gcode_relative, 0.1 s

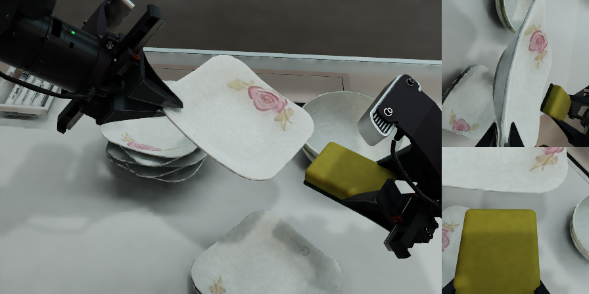R 302 -153 205, 42 61 -67, 84 -54 3, 47. L 359 59 251, 23 -72 -65, 9 -65 75, 9. Camera -25 -28 609, 67 5 -74, 8 -100 0

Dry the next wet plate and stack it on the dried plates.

T1 G91 G1 X5.8 Y2.1 Z1.2 A1.2 B-3.4 C0.4 S2.4
T2 G91 G1 X0.5 Y2.8 Z6.2 A-2.0 B-0.2 C1.3 S0.0
